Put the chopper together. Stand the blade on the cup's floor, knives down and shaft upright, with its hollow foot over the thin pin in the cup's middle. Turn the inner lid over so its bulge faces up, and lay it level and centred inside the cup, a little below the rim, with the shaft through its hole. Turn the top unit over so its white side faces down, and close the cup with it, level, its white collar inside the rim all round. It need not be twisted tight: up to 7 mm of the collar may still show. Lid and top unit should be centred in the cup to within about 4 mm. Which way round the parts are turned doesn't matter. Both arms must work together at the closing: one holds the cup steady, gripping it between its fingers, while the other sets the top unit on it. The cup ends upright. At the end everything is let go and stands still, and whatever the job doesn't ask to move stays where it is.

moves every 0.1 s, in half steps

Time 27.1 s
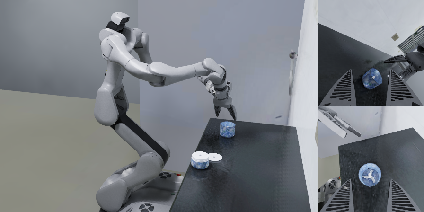C519 R598682716528586543582502442099e494613665 L609678759534530411441433455100e499639844 E500527

R459582372513534502500e410572441
R437598329509540503500e384574434
R415602300503542503500e367566433
R400596291494540502500e362550435
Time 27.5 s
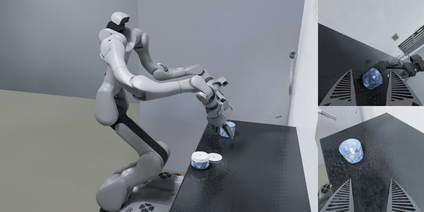C519 R588697683539584538563506423099e474625654 L609678759534530411441433455100e499639844 E500527

R394580305488534502500e371532444
R407556341488526502500e397516459
R434534399490514503500e433506475
R468518458494504502500e472500490
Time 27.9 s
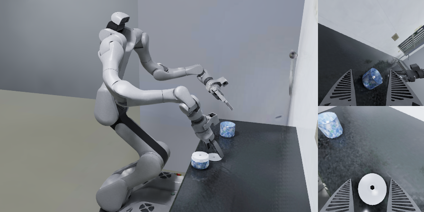C519 R573706657543586527551501414099e457628647 L609678759534530411441433455100e500639844 E500527

R494504487
R503498495
R503498495
R503498495
R502498493
R503496495
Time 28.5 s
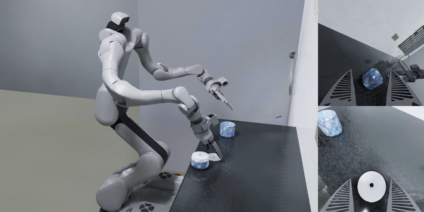C519 R573706656543586526551501414099e456628646 L609678759534530411441433455100e500639844 E500527

R503498497
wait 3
R502506499
R502512499
R503516501
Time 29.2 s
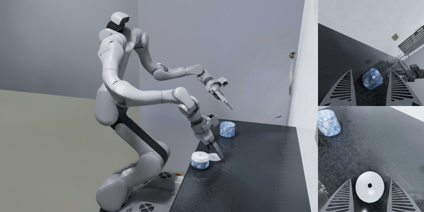C519 R574707655544586526551500414099e456629647 L609678759534530411441433455100e500639844 E500527

R499516503503502501500
R499516503
R499514504
R500512506
